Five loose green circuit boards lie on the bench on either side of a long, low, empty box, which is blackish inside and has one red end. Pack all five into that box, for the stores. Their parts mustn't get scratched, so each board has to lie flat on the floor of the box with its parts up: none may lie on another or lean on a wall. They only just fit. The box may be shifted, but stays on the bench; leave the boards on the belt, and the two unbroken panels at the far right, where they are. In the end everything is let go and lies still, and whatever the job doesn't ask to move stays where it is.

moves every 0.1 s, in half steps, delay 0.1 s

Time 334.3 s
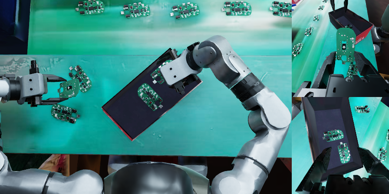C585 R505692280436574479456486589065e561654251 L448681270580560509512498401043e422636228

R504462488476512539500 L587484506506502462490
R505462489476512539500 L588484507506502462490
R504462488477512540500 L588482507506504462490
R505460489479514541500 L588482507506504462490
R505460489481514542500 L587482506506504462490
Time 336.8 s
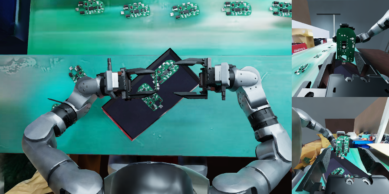C585 R510667275402480499499501600065e569667232 L503674274598480508507497400043e435662240

R496502494 L506488496503502495490
R497502492 L505488498
R498504495 L505488498503502495490
R498504495 L508486497505502496490
R498504495 L508486497505502496490
R498504495 L506488496505502496490
R498504495 L507488495505504496490
R498504495 L507488495505504496490
R498504495 L506488496
R498502495 L506488496
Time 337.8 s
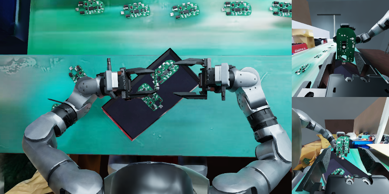C585 R510667275402480500499502600065e569667232 L503675274598480508508497400043e435663240

R497502496 L506486496
R497502496 L506486496
L508488497
L508488497
L506488496
L506486496
L506486496
L506486496
L506486496
L506486496
L505490498
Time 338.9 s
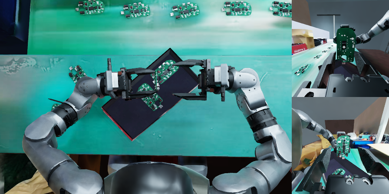C585 R510667274402479499499503600065e569667231 L503674274597479507507497400043e435663240

L504494497
L503496499
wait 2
R476502499500498500500
R453504496498496499500
R448504496
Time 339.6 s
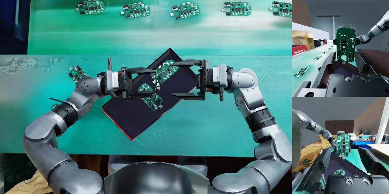C585 R506667274402478499498503600065e568668232 L503673274597478507507498400043e435663240

R457504496
R470504498
R477502497
R487502500502498496468
R494500499501498498468
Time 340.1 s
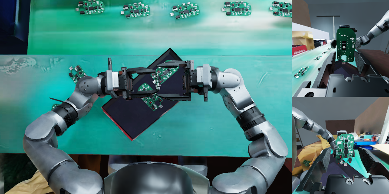C585 R500667274402479498497504600052e566669233 L504673274597478507507498400043e435663240

R497500501501498498481
R498502499501498498490
R498502499501498498490
R498502499501500498491
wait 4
L500502500500500500524
L500500500500500500524
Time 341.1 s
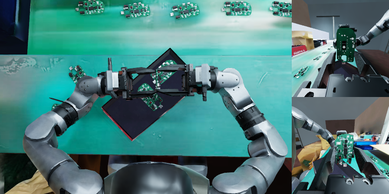C585 R499667274402480498497503600043e566669234 L504673274597478506506498400049e435663240

L500500500500500500515
hold
hold
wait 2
R506500501 L482500500
R511500501 L467500499
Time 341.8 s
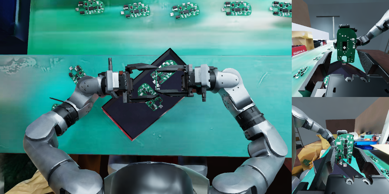C585 R499668274402480498497503600043e566668234 L503673273597478506506499400064e434661240

R519500503498494486490 L442500500498502517500
R527500505497488471490 L426500500497504532500
R529502506497482462490 L420502493496508543500
R524504501495480461490 L426508487494510542500
R523510503493482461490 L426516482494510542500
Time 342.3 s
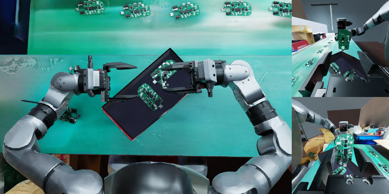C585 R504668274401500488488505599043e569662238 L487673273600501502502501400064e427651236

R526516506494482459490 L425522480495510545500
R525518508499482459490 L427528476497510546500
R527520509499482459490 L426532473499510547500
R526522511501484458490 L427536472499508547500
R523524512501484458490 L426538469500508547500
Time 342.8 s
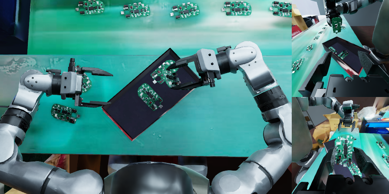C585 R508671275409530472475511596043e568653245 L471677268594534494494500400064e423641231

R523524512504482457490 L426540469500508547500
R520524513503482459490 L426540469502508548500
R520526513505480460490 L426538469502508548500
R520526513508480459490 L427538467505508547500
R520524514509480460490 L427538467505508547500
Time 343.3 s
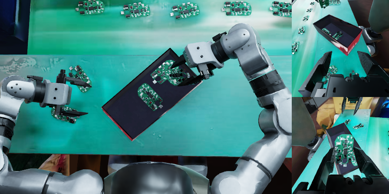C585 R512676277428557461463517591043e563646252 L455685261575565490487500401064e422635226

R520524514509480460490 L427538467505510547500
R517526511508480462490 L429544468506508546500
R515526510507480463490 L430548469508508547500
R517524511511482465490 L442554473507508544500
R516520513511484470490 L455554477505508539500
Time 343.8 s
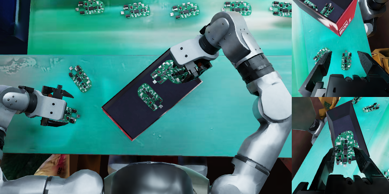C585 R515681279456578455452522585043e556638257 L441693255548587490478501402064e422631222

R514516512510488476490 L464550482503504533500
R508508511507494486490 L473532486503500521500
R510508512508492484490 L480528490503500521500
R509508513510490480490 L486528493502500526500
R508508515513488480490 L487530491503502529500
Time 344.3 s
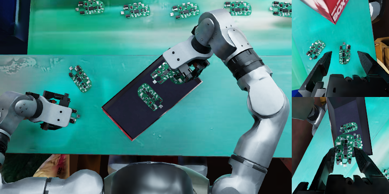C585 R517685279472585455447525581043e551635259 L438700254532595492474501403064e422631221

R509504513510492485490 L489522495504500522500
R508504515510492485490e479480505 L488512496503498513500
R508506515511490483490e475478505 L488506496499498506500
R507508513512488481490 L488504496
R510508512510492485490 L490504497
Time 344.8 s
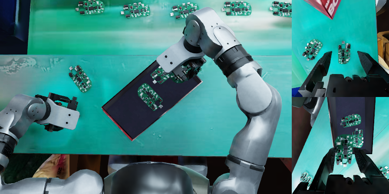C585 R518687280488590459443528577043e546632261 L438703254523597494472501404064e422630220

R509506513515488479490 L493502496
R508506515519482472490 L493502496
R506502514515486479490 L493502496
R507500513510496489490 L493502496
R505496512506502496490 L493502496
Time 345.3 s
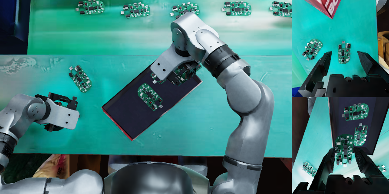C585 R519689281504594465438530573043e543631261 L438703254524597494472501404064e422630220

R503494511 L490502497
R503492511 L490502497
R503492511 L493502496
R503492513 L493502496
R504492513 L493502496
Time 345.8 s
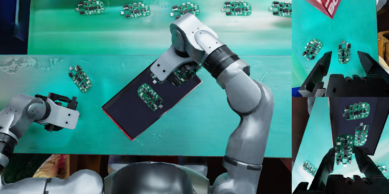C585 R519689281505594465438530573043e543631261 L438703254524597494472501404064e422630220

R504492513 L490502497
R503492511 L490502497
R503492511 L493502496
R503492511 L493502496
R503492513 L493502496
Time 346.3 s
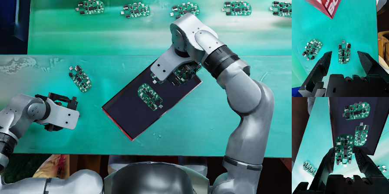C585 R519689281505594465438530573043e543631261 L438703254523597494472501404064e422630220

R503492513 L490502497
R503494511 L490502497
R503496508 L493502496
R503496508 L493502496
R503496508 L493502496
R503496508 L493502496
R503496508 L493502496
R503496508 L490502497
R503496508 L490502497
R503496508 L490502497
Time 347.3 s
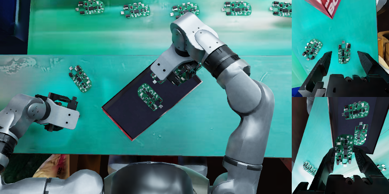C585 R519689282505594466439530573043e543630261 L438703254524597494472501404064e422630220

R503496508 L493502496
R502496505 L493502496
R502496505 L493502496
R501496503 L491502495
R500496504 L490502497
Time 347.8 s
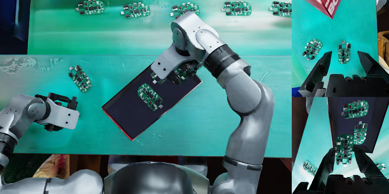C585 R519689282504594466439529574043e543630261 L438703254524597494472501404064e421631221

R481500488 L479522496
R462504474501500503490 L468542493498496504500
R458526463 L471550492497496505500
R462548460498502504490 L478544491497496505500
R484568474 L486534493
R504578484 L487528491496496503500
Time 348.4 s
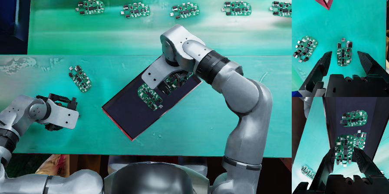C585 R513696275503594467439528574043e542631261 L435711254523597494472501404064e421634223

R509552496 L487518491
R505538503 L488514489
R504536505 L489514490
R504536502 L492512489496498503491
R503528504 L489508490496498503491
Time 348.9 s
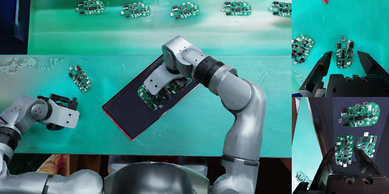C585 R514707274503594466439529574043e541638262 L435713254523597495473501404061e421635224

R500518504 L490508488496498503481
R501514503 L490508488496498503485
R501508503502500501514 L490508488495498504483
R500506500502500501508 L490508488495496504489
L490508488496496503490
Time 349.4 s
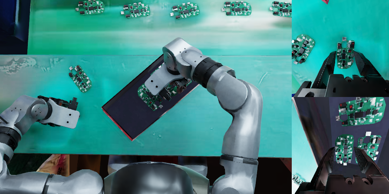C585 R514709275502594467439527574052e541640262 L435713254523597495472501404043e421635224

L490508488496496503490
L490506488496496503490
L490508488496496503490
L488508487496496503490
L488498489496496503490
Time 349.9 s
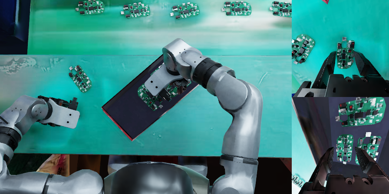C585 R514710274502594467439527574051e541639262 L435713254523597495472502404043e421635224

L490486488496496503490
R501484503 L490470488494514504490
R499468502 L493458492492530503490
R493448501 L494452495494542504490
R485440499 L488450492493544505490
R495430497500500504500 L490454493493540505490
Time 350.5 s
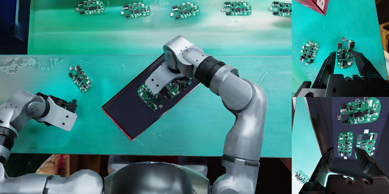C585 R514703276504595468439527575051e543635261 L435704254520597488452499412043e422633224

R509424496504500506500 L490460493493536505490
R513430491505498507500 L492468494495528504490
R529448483504496509500 L496468495495528504490
R548462480506496510500 L502468496495530504490
R553470480507496508500 L504468497495528504490
